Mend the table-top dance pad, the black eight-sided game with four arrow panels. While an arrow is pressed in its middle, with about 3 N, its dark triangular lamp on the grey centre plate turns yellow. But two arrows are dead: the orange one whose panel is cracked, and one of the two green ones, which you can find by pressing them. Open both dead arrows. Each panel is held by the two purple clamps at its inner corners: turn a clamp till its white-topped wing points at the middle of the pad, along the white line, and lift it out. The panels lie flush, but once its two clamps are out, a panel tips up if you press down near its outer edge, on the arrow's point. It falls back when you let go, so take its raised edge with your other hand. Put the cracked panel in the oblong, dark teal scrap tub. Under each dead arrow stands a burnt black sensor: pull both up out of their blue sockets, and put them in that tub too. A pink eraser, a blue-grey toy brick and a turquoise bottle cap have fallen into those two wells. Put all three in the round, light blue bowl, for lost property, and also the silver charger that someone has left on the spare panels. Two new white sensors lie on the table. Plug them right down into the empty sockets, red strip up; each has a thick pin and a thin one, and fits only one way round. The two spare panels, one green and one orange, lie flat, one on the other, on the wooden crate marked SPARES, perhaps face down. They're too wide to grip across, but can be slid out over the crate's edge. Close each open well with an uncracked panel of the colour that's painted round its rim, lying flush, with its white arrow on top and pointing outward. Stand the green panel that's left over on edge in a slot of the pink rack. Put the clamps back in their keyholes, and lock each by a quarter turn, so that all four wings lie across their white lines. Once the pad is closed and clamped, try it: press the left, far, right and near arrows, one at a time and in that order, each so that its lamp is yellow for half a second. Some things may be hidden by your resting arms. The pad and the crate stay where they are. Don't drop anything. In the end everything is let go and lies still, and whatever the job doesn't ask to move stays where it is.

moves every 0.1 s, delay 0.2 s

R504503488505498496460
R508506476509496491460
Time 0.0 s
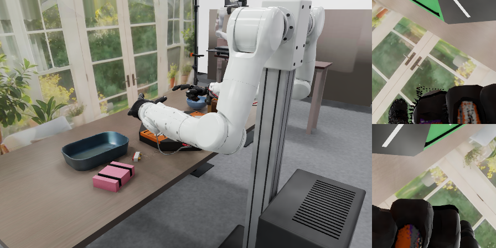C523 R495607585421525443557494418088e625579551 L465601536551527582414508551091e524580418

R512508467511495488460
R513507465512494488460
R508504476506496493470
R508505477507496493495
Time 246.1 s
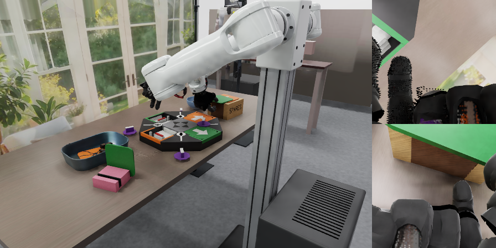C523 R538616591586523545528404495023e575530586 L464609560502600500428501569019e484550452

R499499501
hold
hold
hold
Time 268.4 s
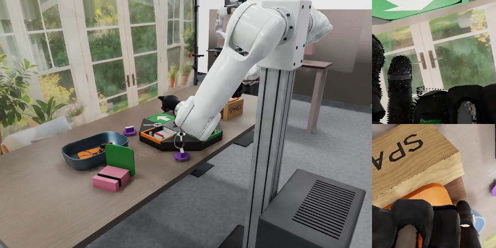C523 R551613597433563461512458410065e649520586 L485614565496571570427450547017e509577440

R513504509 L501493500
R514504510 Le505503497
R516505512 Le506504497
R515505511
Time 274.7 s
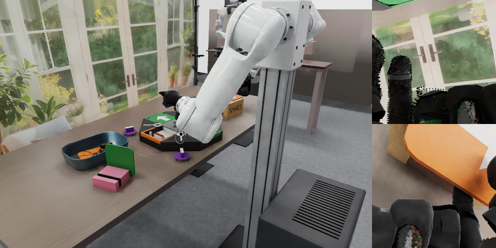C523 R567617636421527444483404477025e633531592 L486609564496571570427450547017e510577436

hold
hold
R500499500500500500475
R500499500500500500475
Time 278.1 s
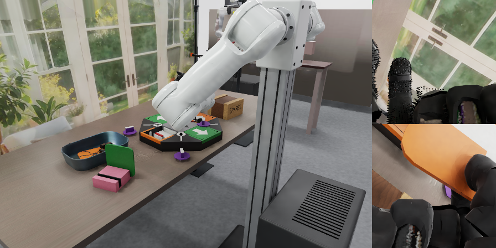C523 R531583614422515439503404472003e636524592 L490596556452580537474447581022e494564431

R466488478503496502500 L502498495494503510500
R476491484502497501500 L502500497495502506500
R476491485502498501500 L501499496495502506500
R472491483504498500500 L502498495494502508500
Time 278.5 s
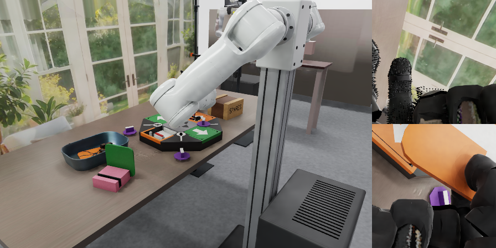C523 R522580608424517437505405469003e631526594 L490595554444577532482452586022e493562431

R466489477504496500500 L502499494494502509500
R475491483503497501500 L502500496496502506500
R476491484504497500500 L501500496495502507500
R472491483505498499500 L501499495494502509500
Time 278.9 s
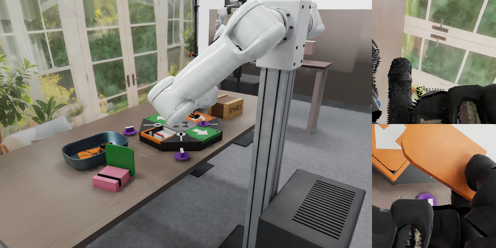C523 R512577602426521436505407464003e624528595 L491594553437573527490457590022e491561431

R465487477506497500500e470487506 L502499495493502509500
R477492483504497499500e479484505 L501500496495501506500
R477492486506497499500 L502500496496502507500
R471493485508499498500 L502501495494502509500
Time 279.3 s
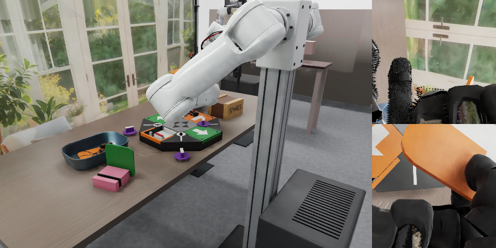C523 R502575595428526436504409458003e615527596 L492594551430567523496464593022e490559431

R467492478509497497500e463476502 L502501494493502509500
R477492486507497499500 L502499496496502506500
R476494487508498499500 L502500496496502506500
R471499484509500497500 L501501495494502509500
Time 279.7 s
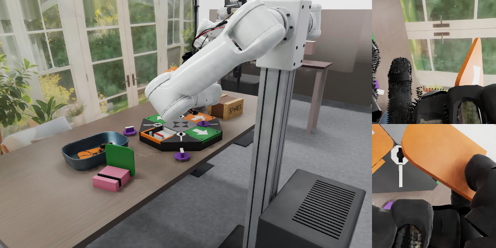C523 R492572589430535437502414449003e604520597 L493594549423560520503472596022e489558432

R466499477510498497500 L502501494493502510500
R476498485508498498500 L502500496495502506500
R477500485508499498500e469485490 L502500497495502506500
R472503484511500497500e461485486 L502500495494502509500
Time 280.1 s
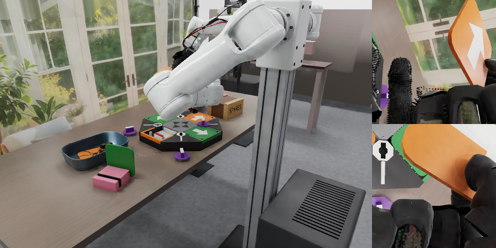C523 R482572583432545442500421439003e591515595 L493594547417553518508480598022e488557432

R466503478513499497500 L503501494493502510500e500500500
R478501484508499498500 L503501497496502505500
R483506480507499498500e472488484 L503501496495502506500
R481511478511501497500e466487478 L502501494493503510500
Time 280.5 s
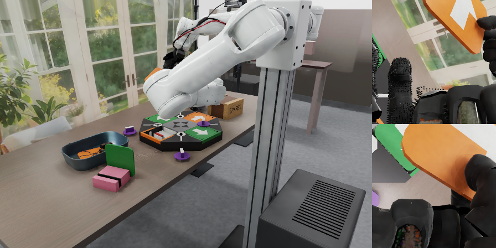C523 R472573577434555449497430429003e578510589 L494594546412544516513490599022e488556433

R481509476511499497500 L503502495493502509500
R497513475506498499500 L503502494493502510500
R512519477 L504501494492504513500
R515518481e498489497 L503502495493503509500
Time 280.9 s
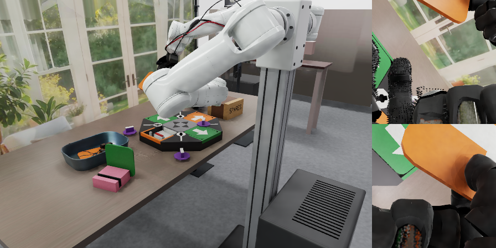C523 R466577569435563457494439421003e567507583 L495594543407534515516501599022e487556433

R516517485e498485497 L503502495493502509500
R518515485 L504502494492503512500
R515514485 L504503495494503509500
R515515486 L503503494493503510500
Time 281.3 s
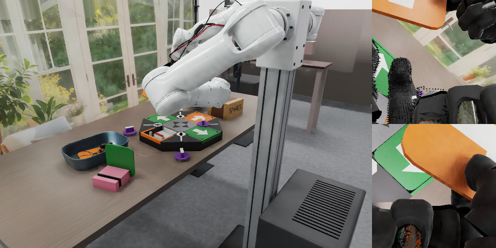C523 R472584561435563457494440420003e567505582 L496595541403520515519515597022e487555435

R517517485e499500499 L503503493490503514500
R514513488e497497498 L505506492489504515500
R505504496 L505506492489504515500
R498498500 L504509492489504515500
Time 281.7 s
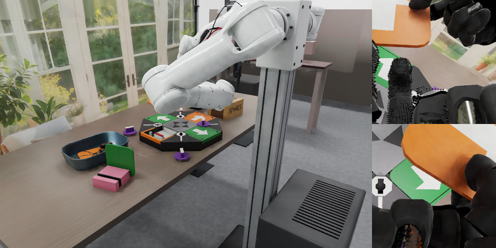C523 R478590556436563457494440420003e567506583 L497596538402505518519530593022e486554437

L504510492490504515500
L504515491489504515500
L504518492489504515500
Re496493496 L503523493489504515500
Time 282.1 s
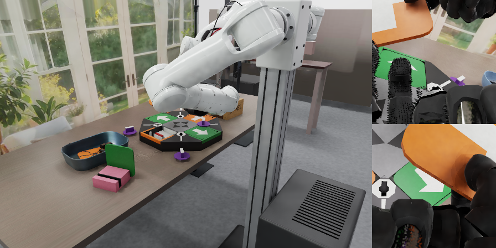C523 R479590555436563457494440420003e567505582 L499599535404486524515548586022e486554440

Re496492496 L502527494489504515500
L493516502491503512500e498494522
L487504509494502509500e493485523
L485493513497502508500
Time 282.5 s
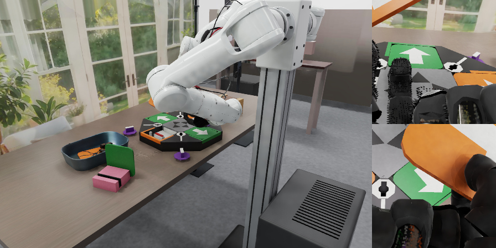C523 R479590555436563457494440420003e566503582 L500608533410472533508564577022e487555445

L489495509498501504500
L491495506
L493495505
L494496504e496487511
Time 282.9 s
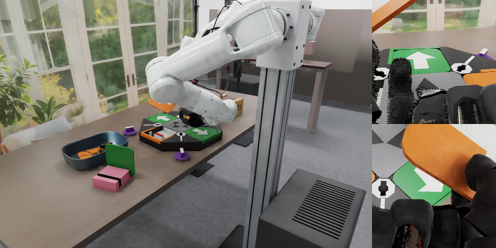C523 R479590555436563457495440420003e566503581 L495606537413466536504567574022e484550451

Re497494497 L495497504e496486513
Re497494496 L496494506
L495495504
L496498502
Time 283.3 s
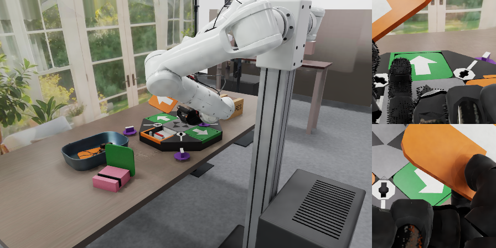C523 R479590555436563457494440420003e566502581 L493605538413466536504567574022e483546454

L498500501e498493508
Le499494507
hold
hold
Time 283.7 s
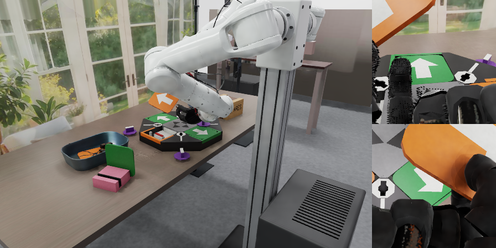C523 R479590555436563457494440420003e566501581 L492604539413467535504568574022e482544456

hold
L493498505502500500500
L489497510503500499500
L491497508
L492497506
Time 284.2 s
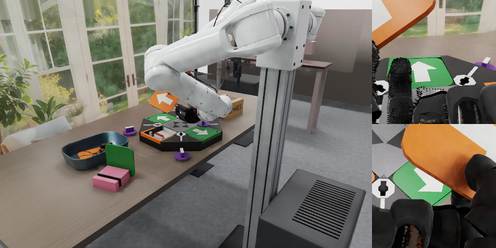C523 R479590555436563457494440420003e566501581 L490603541413466535505566575022e482543457

L492497505e498487511
L492496504501499501500e498486512
L495496503
L495498502
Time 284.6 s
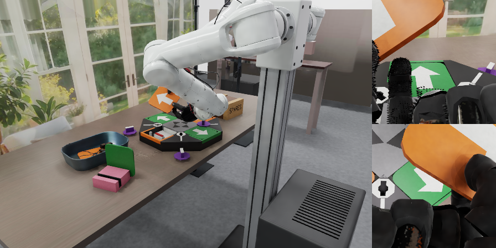C523 R479590555436563457494440420003e566501581 L487602543412466534504565576022e481540459

L494498502
L493498502e498488507
L493498502e498486508
L496497503
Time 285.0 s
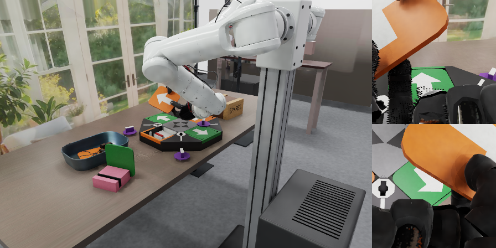C523 R479590555436563457494440420003e566501581 L485601544412466534504565576022e481537461

L498499501
hold
hold
L499500499500500500477
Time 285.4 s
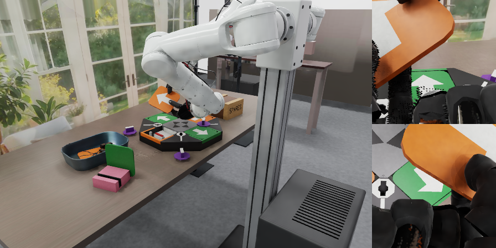C523 R479590555436563457494440420003e566501581 L484601545413465534504565576022e481535463

L499500500500500500477
hold
hold
hold
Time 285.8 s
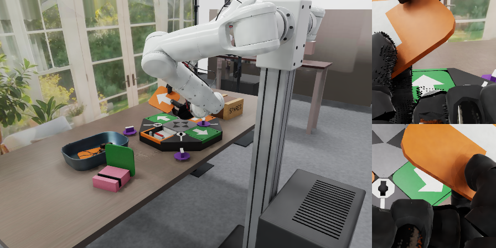C523 R479590555436563457494440420003e566501581 L484601545413465534504565576004e481534463

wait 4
R500500500500500500525
R500500500500500500525
R500500500500500500513
hold
hold
hold
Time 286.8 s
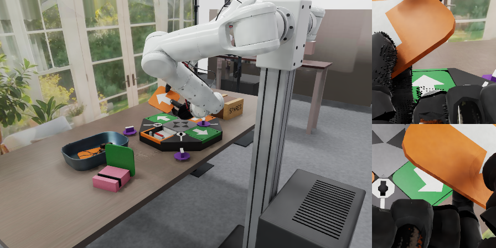C523 R479590555436563457494440420022e566501581 L484601545413465534504565576004e481534463

R500500500
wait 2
R505495506
R509490512
R511488516
R512488517
R508493511 L499500497498497493499e498489503
R503497505 L498500495496493486499e496484500
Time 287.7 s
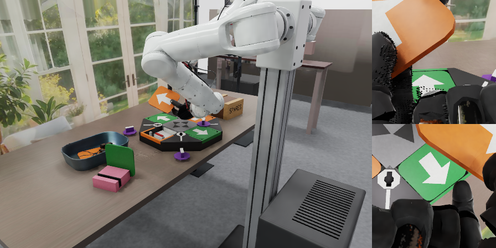C523 R482587559436563457495440420022e570499583 L484601545413465534504565576004e481534463

R509494506 L498496497497492484499
R517488512 L497496498497491484499
R523483518e526483509 L497496498497492486499
R525481520e530482509 L498496499498493487499
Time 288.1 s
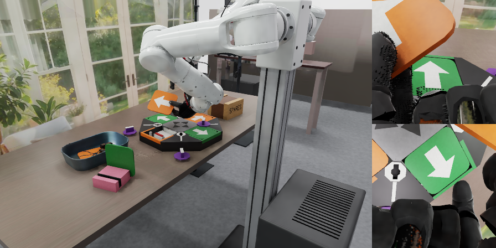C523 R485584562436563457495440420022e575496586 L483602542405485526509568573004e479530462

R522482518 L498497498498494489499e497487499
R520484516 L498497498498493488499e497485498
R520485515 L497496498497493486499
R512490510 L496496497497492484499
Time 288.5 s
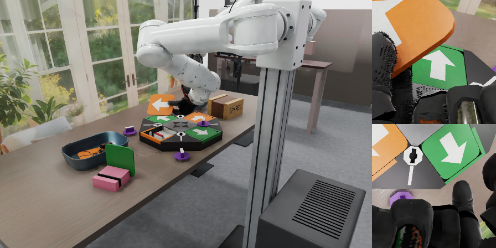C523 R494577569436563457495440420022e585491589 L482602540401505515515569571004e478526459

R504496504e503490497 L495496497497491485499
Re497490495 L495496498497491485499
L495496498497491484500
L494496497496490484500
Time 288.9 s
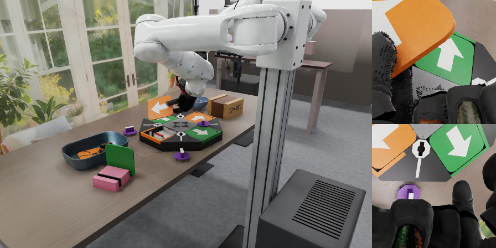C523 R498574572435563457494440420022e590488590 L482602538404529503523569569004e476522456

L494497497496490485500e498487496
L493497498497491485500e499487497
Re497492496 L492497497497491485500
Re496491495 L493497496496490485500
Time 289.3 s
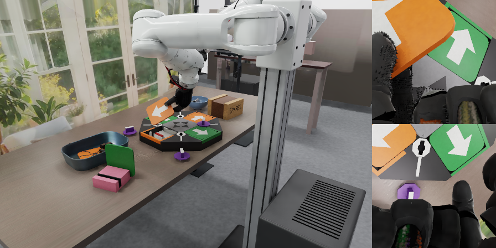C523 R498574572436563457494440420022e590487589 L481602536415551488530567568004e475519453

L494497497496491485500
L494498497497491484500
L493499496496490484500e500490501
L493500496496490484500e501489504
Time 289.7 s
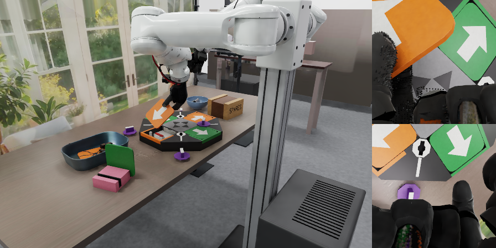C523 R498574572436563457495440420022e589485588 L480602534432568474537563568004e475516452

L491500496496491486500
Re497494496 L493504497497493490500
Re497493496 L496507499498496494500
L500508499499498495500e501495507
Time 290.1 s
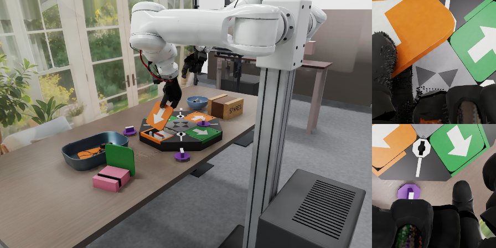C523 R498574572436563457494440420022e589484588 L478602532453580462541558570004e475514452

L500507499499498496500e502492508
L497505498498498498500
L499503499
hold
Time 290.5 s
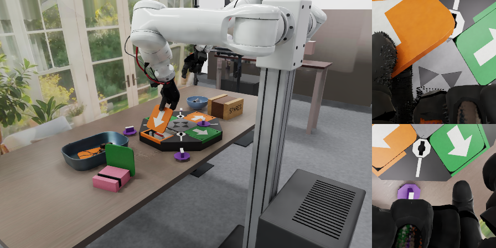C523 R498574572436563457494440420022e589483587 L477604531460582459543556571004e475513454

hold
hold
L500510500
L499518501500501500500
L499520500
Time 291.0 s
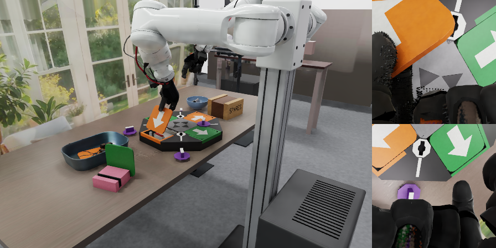C523 R498574572436563457494440420022e589483587 L477605531461582459542556571004e476514454

L500519499
L500516500e502502507
L501514500e502500508
L502511502
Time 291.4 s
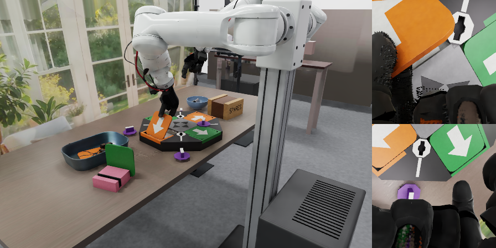C523 R498574572436563457494440420022e589483587 L477613532461582459543556571004e476517456

L504510504
L505510505
L504509504
L503508503
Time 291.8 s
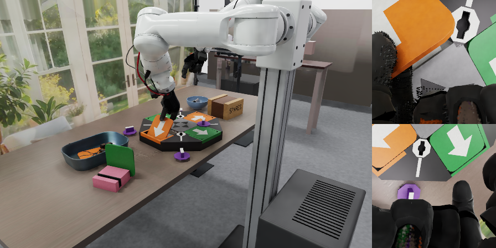C523 R498574572436563457494440420022e589483587 L478617533460582459543556571003e477518460

L503507502
L503507502
L503507502
L502505502
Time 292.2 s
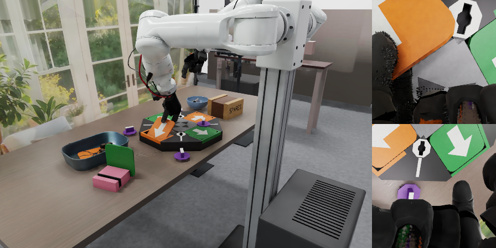C523 R498574572436563457494440420022e589483587 L479620534461582459543556571003e478520462

L501503501
hold
Le501496503
Le501496503
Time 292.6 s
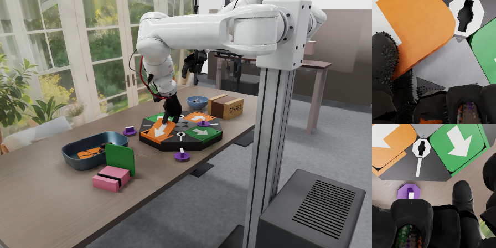C523 R498574572436563457494440420022e589483587 L480621535461582459543556571003e478521463

hold
hold
hold
R500497506501493503514 L501500500500500500526
